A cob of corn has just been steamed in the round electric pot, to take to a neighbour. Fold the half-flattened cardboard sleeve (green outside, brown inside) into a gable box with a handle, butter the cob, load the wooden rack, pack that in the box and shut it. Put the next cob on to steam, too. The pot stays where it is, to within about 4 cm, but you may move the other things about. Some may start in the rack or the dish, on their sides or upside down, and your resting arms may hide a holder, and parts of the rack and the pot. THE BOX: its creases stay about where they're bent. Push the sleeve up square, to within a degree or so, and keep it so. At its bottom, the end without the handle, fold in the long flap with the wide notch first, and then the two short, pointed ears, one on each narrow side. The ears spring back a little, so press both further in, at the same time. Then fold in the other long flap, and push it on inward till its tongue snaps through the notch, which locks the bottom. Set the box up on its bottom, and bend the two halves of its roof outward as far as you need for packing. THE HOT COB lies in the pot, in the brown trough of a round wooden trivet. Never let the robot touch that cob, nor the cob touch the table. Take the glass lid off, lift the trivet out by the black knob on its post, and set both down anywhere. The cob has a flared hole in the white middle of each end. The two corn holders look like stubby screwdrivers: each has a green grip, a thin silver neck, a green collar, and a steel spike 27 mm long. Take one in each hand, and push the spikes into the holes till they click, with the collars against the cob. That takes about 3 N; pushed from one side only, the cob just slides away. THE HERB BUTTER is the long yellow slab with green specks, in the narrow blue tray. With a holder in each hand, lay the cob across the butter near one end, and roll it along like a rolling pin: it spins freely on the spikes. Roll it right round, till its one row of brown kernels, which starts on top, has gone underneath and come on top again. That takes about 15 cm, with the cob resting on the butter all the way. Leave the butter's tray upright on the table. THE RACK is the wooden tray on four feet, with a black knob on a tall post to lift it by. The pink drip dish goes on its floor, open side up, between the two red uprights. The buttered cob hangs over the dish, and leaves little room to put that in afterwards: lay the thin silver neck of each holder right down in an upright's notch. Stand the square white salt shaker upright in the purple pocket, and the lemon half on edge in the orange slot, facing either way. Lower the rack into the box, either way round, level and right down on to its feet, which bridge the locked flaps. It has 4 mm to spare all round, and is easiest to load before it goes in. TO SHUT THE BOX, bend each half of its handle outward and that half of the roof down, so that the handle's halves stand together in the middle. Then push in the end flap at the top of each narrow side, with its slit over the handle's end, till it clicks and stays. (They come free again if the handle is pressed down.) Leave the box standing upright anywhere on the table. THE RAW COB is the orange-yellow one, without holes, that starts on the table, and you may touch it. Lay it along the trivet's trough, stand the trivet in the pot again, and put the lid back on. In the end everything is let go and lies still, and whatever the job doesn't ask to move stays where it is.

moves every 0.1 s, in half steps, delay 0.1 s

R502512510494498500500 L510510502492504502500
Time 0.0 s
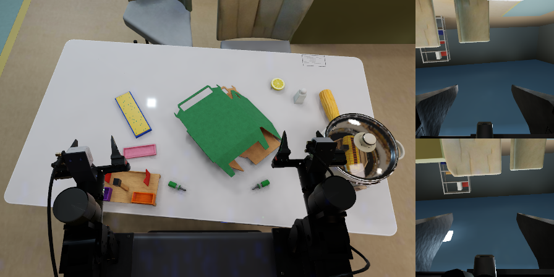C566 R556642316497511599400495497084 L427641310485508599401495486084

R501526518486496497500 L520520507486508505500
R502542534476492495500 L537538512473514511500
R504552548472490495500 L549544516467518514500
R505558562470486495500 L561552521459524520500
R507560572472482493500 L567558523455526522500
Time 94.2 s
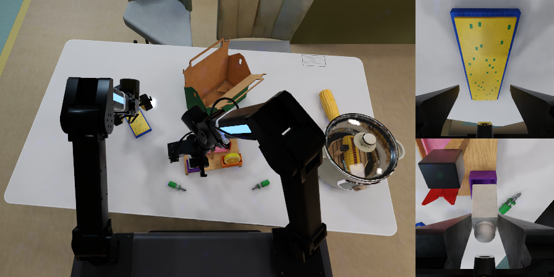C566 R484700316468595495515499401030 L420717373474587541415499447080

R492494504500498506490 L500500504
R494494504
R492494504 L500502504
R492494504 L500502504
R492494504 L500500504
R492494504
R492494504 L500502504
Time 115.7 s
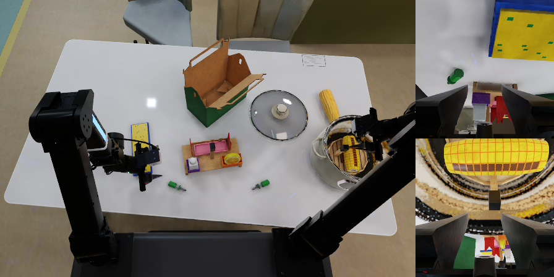C566 R616691328453588508488503401043 L456717311565576504490503599050

R493502482496494504500 L537500446501566488494
R491498488494498504500 L532498449498558490500
R490498490494498504500 L526498459498544492500
R492496492494498504500 L520498465496536494500
R490496492494500504500 L511498471494524496500
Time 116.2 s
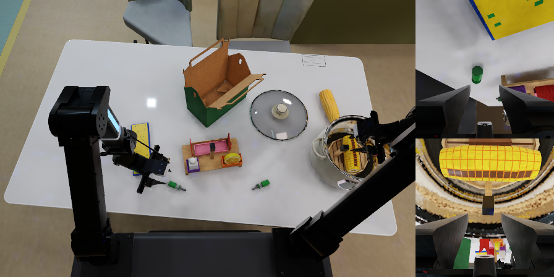C566 R617691327453588507490503401043 L463717304566572479532498595045

R488496489494500506500 L507498476494516498500
R488496489496498506500 L503498480494508498500
R490496492496498504500 L501498484494504500500
R490496492496500504500 L501498486492500500500
R490498492494500504500 L501498486492500500500
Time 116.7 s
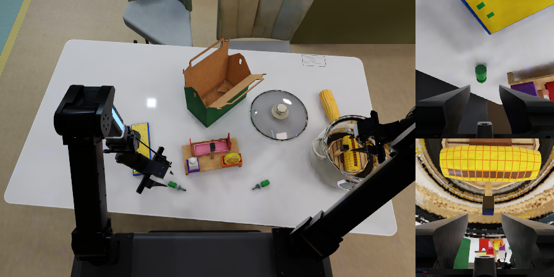C566 R616691327452588507490503400043 L463717303565572475539497592045

R490496492494500504500 L501498486492500500500
R490496492496500504500 L501498486492500500500
R490496492496500504500 L501498486492500500500
R490496492496500504500 L501498486492500500500
R492496494496500504500 L501498486492500500500
R492496494 L500498490
R492496494496500504500 L502498496
R492496494496500504500
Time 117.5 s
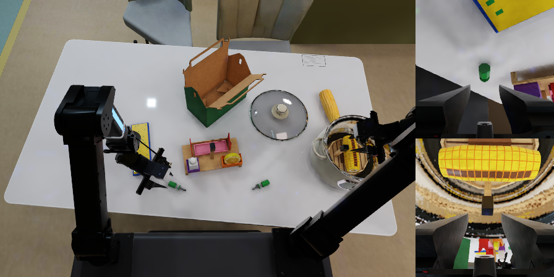C566 R616691327452588507490502400043 L463717301565571472539500592045

R490496494496500504500
R492496494
R494498496
R494498496
R494498496
R494498496
R496498496
R494498496
R494498496
R496498496
R496498496
R496498496
R496498496
R492514496
R490528496498496502500
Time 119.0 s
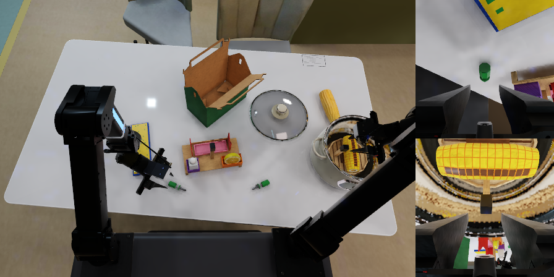C566 R616691326451587506490501400043 L463717301565571472539500592045

R490536498
R490532500
R490526500
R490522500
R492514498
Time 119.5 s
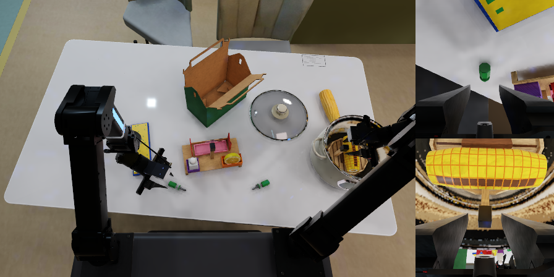C566 R614698326451587505492501400043 L463717301565571472539500592045

R496506498
R496502498498500500460
R496502498498500500460
R496502498498500502471
R496500498498500502484
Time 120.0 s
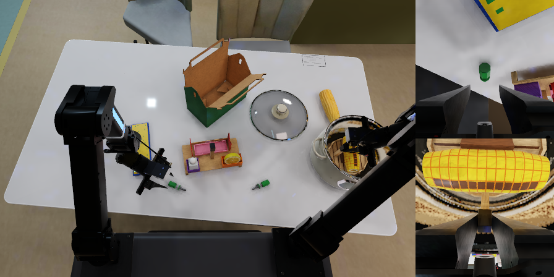C566 R614699326451587505492501400017 L463717301565571472539500592045

R496500498498500500484
R496500498498500500484
hold
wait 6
R498482498
R498464500
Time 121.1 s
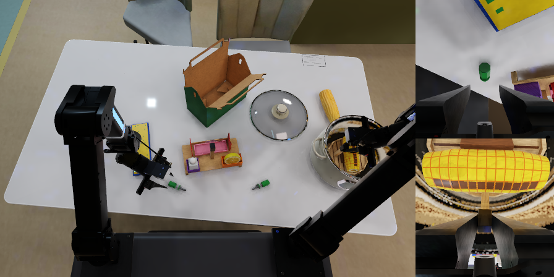C566 R614699326451587504492501400017 L463717301565571472539500592045

R498432500
R500408502
R498386500
R492376498
R457396480500478502490
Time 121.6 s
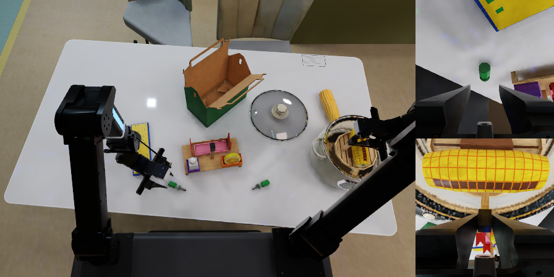C566 R613679326452588504493500400017 L463717301565571472539500592045

R424420464500456502490
R400452455498438504490
R398470453500434502490
R404482451502432502490
R408486454504432500490
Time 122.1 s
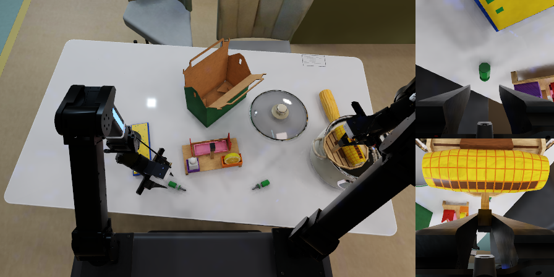C566 R591669316454587481536498407017 L463717301565571472539500592045

R406498453504432500490
R402504449502432500490
R400516449502434500490
R402522449504438500490
R404532451504444500490
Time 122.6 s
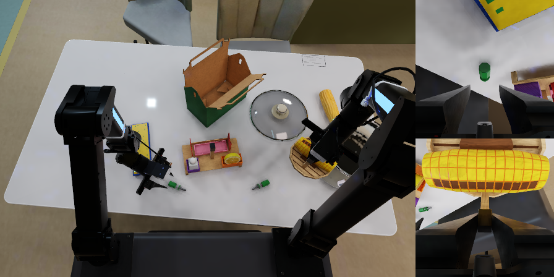C566 R566671303470586460579499439017 L463717301565571472539500592045

R406536453504450500490
R406542455504454500490
R406544457504456500490
R404546459504458502490
R402548459502458502490
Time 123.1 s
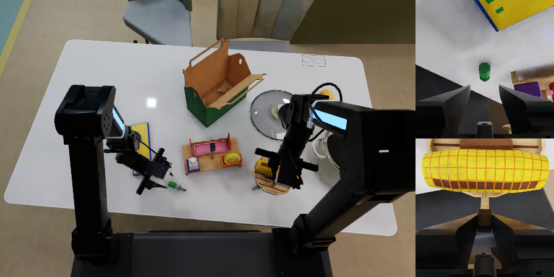C566 R543682291489587452597499477017 L463717301565571472539500592045

R398550461502460502490
R396550465502462502490
R395552473500466504490
R393556481500470504490
R414554492502480504490
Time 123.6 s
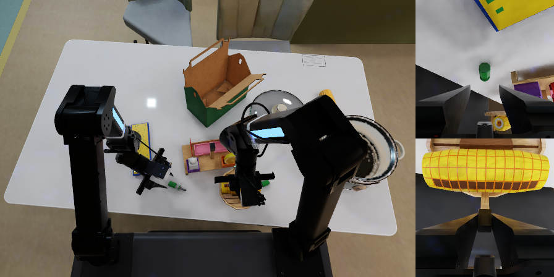C566 R520696282506587450599499512017 L463717301565571472539500592045

R438548497502488504490
R464538502
R474532503
R482520503
R486512501
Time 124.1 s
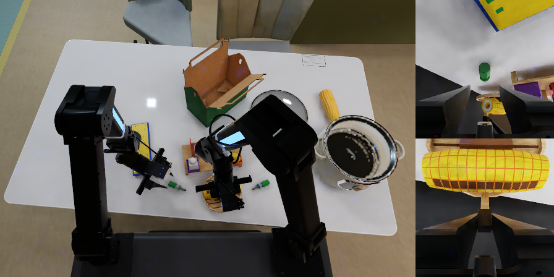C566 R511705282509587452598499518017 L463717301565571472539500592045

R490502502
R492498500
R494496500
R494496500
R494496500
R494496500
R494496500
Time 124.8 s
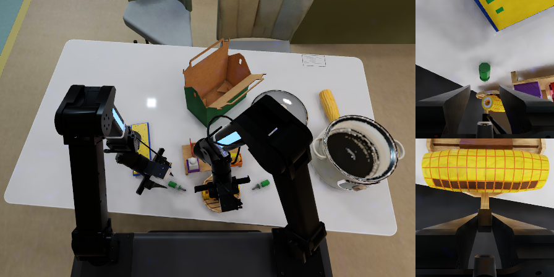C566 R510706282509587452598500517017 L463717301565571472539500592045

R496496500
hold
hold
hold
hold
hold
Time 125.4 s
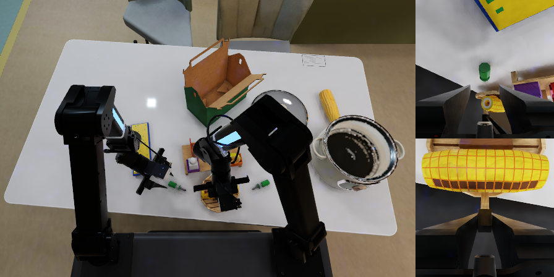C566 R510706282508587452599501517017 L463717301565571472539500592045

hold
hold
R500514500
R502530500
R500534500
R498526502
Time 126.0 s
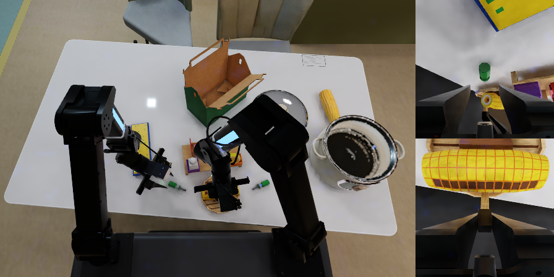C566 R510710282508587451599500516017 L463717301565571472539500592045

R498514502
R500508502
R500504502500498500526
R500504500500498500526
R502504500500498500520
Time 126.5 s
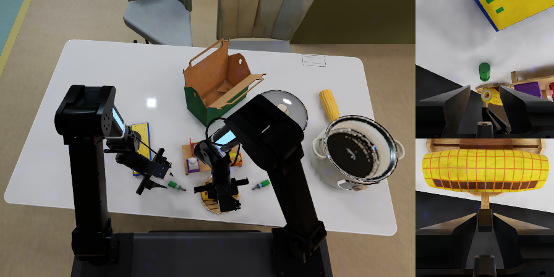C566 R510711282507587451599501516038 L463717301565571472539500592045

R502504500
R502504500
R502504500
R502504500
R502504500
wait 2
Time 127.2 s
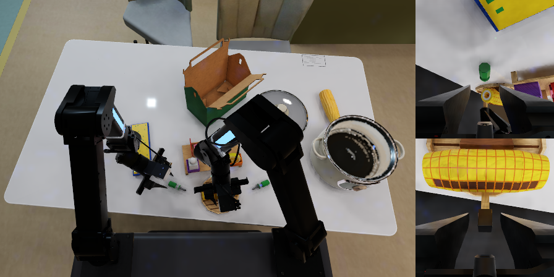C566 R510711282508587451599501517041 L463717301565571472539500592045

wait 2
R504488506
R506474510
R509452516
R513436521500502498500
R537460526500526498500
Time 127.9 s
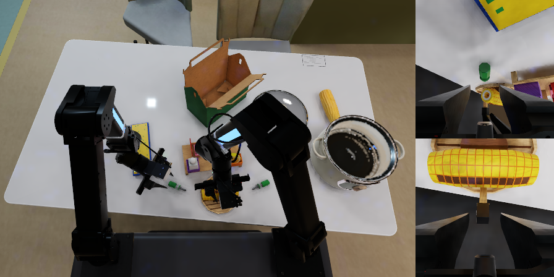C566 R511704285507587452599501516041 L463717301565571472539500592045

R559492527498550498500
R567518525498562498500
R559524529500564502500
R557526531502564502500
R557528531502564502500
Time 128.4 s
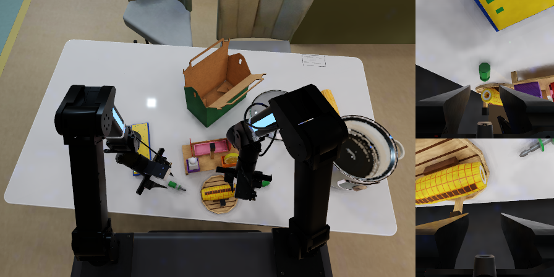C566 R527706291486587452596499471041 L463717301565571472539500592045

R557528531502564502500
R557528531502566502500
R559528531500566502500
R559528531500564502500
R553524529502558500500
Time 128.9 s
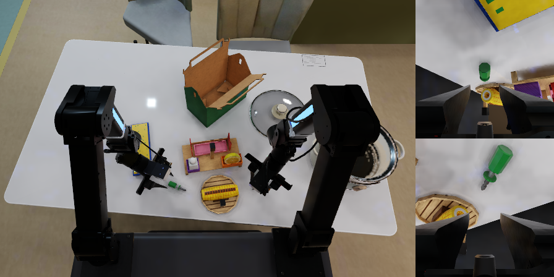C566 R542713298464587465569499427041 L463717301565571472539500592045

R545520524502550500500
R533516522502540502500
R527512517500534502500
R515508513500524502500
R510504510502516502500
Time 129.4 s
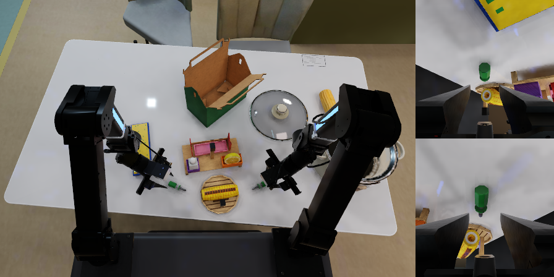C566 R551717301456587478544499410041 L463717301565571472539500592045

R502502508502508502500
R498500506
R496498504
R496498504
R496498504
R496498504
R496498504
R496498504
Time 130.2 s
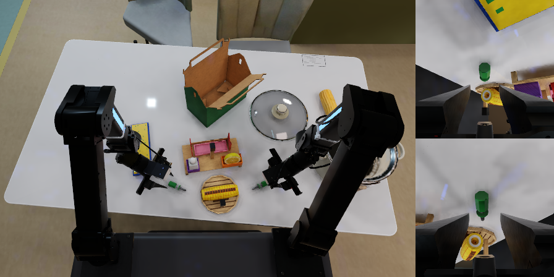C566 R552718302455587479541499409041 L463717301565571472539500592045

R498498504
hold
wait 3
R496514500 L504514496
R492530498 L510530494
R490536496 L514534495
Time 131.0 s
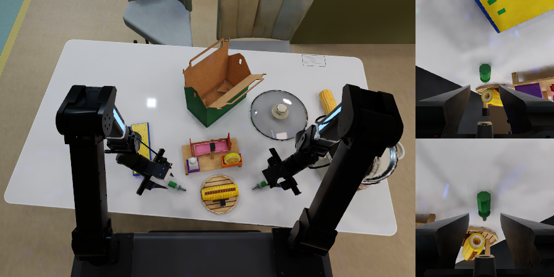C566 R551720302455587480540500408041 L464720300565571471540501592045

R492532498 L514530501
R494526498 L510524502
R494524498 L508520500
R496514500 L506512500
R498506500 L504504502
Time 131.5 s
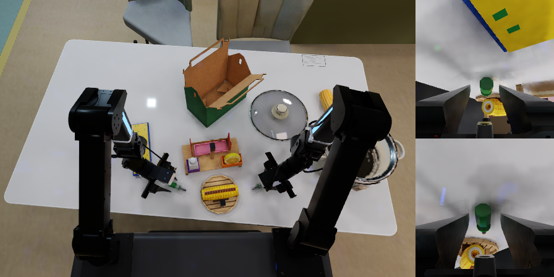C566 R549726301455587480540500409041 L466725299564571471540501592045

R500502500500500500460 L502500504502498498460
R500502498500500500460 L500500502500500500460
R498502498500500500473 L500500502500500500470
R498502498500500500482 L500500502500500500482
R500502498500500500482 L500500498500500500482
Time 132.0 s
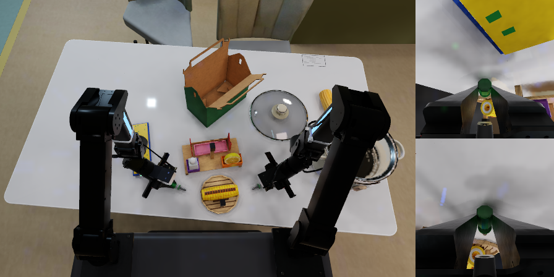C566 R549726302455587480540500408019 L466725300565571472540500592019

R500502498498500500482 L500500498500500500482
hold
hold
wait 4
R498490496500504500490 L500496500496496500490
R498480496500508500490 L500490500494492500490
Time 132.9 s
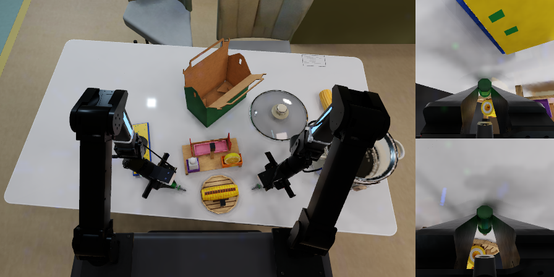C566 R549725301455587480539500408019 L466725299565571472539501592019

R498460500500516500490 L500480500488486501490
R496446504502524502490 L502472502482482501490
R471446487500534502490 L502466500478478501490
R445454471498540502490 L502462496474474501490
R451486482500528502490 L511462488470470503490
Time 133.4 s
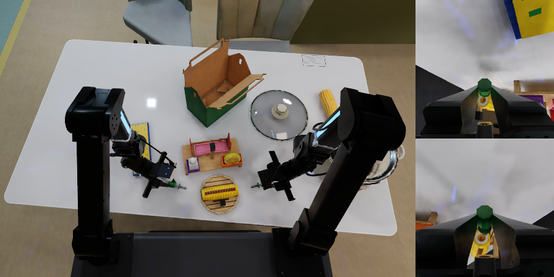C566 R544715297452587488522499402019 L467720299567569472527513595019

R474512501502518502490 L517462481468468502490
R492524508504510500490 L525468471464464504490
R494524506 L534472466462460504490
R496516506 L538486466464460504490
R496510508 L538496468468462502490
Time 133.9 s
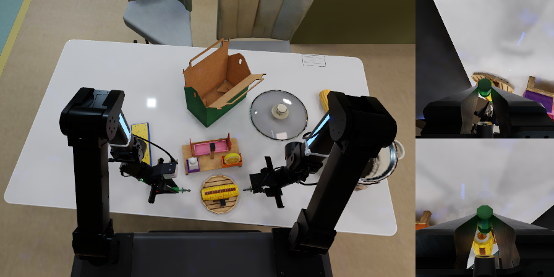C566 R541720296452587492514499401019 L472713291572563472499541591019

R498502508 L527512481478474501490
R498500506 L518522493488484499490
R498498504 L508528500496492500490
R498498504 L506526502
R498496504 L504516506
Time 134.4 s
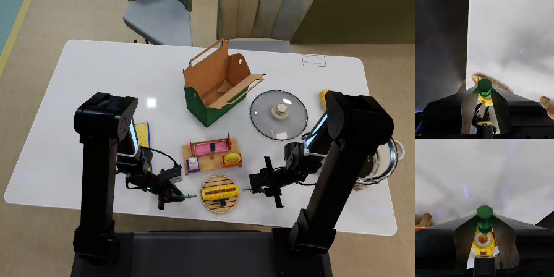C566 R541720297452587492514499401019 L476718287574562474487551585019

R498496504 L504510504
R498496504 L504504504
R498496504 L502500504
R498496504 L502498504
R498496504
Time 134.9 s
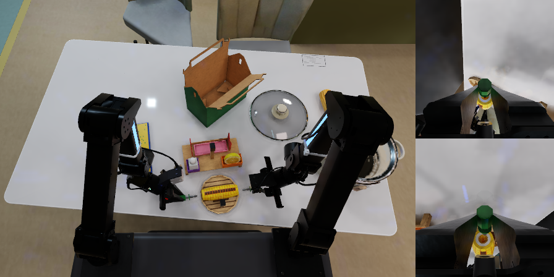C566 R541720297452587493514499401019 L476720287574562474487551585019

R498496504
hold
hold
hold
hold
hold
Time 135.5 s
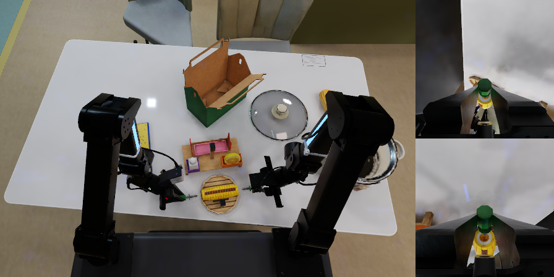C566 R541720297451587493514500401019 L476719287575561474487551585019

R496502498 L506500502
R492502498 L512500505
R488502499 L514498505
R488502499 L516498507
R486502499 L516498507
R484502497 L518500505
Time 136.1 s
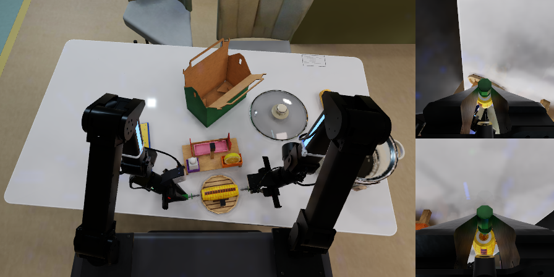C566 R539720297451587493514500401019 L479719288575561474488550585019

R482502497 L518500505
R482502499 L520498505
R480502501 L520498505
R480500499 L518498505
R480500499 L520498507
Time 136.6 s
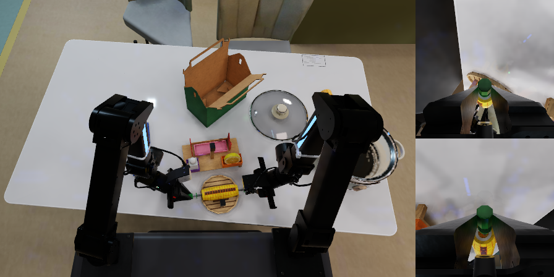C566 R534720296451587493514500401019 L483719288575561474488551585019

R478500497500502502490 L522498507502500498490
R476498497500502504490 L524496507
R474498497 L524494509
R478496499500500506490 L518494509
R486496499 L510496508
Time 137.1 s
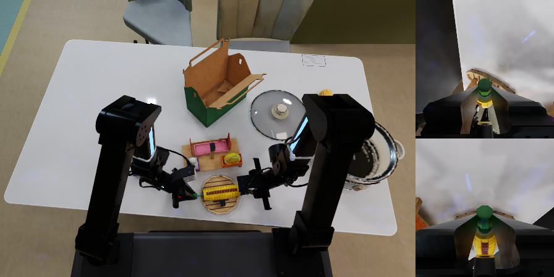C566 R531720295451587493514500401019 L487719289574562474488551585019

R490498500 L506496506
R490498500 L506496506
R492496500 L506496506
R492496502 L506496506
R492496500 L506496506
R492496500 L506496506
R492496500 L506496506
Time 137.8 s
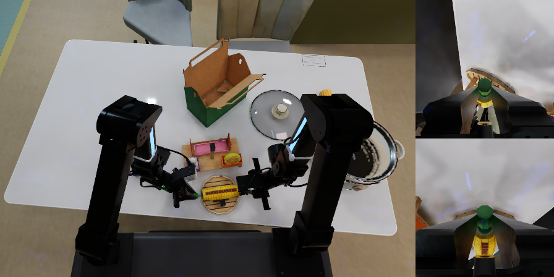C566 R531720295451587493514500401019 L487719289574562474488551585019

R490496500 L504496504
R492498500
R492498500
R492496500
R492496500
R492498500
R492498500
R492496500
R492496500
R492496500
R492498500
R492498500
R492498500
R492498498
R492498498
R492496498
R496490500500500502490 L500494498
R500486500500500500490 L498488498
R500466500 L496470498
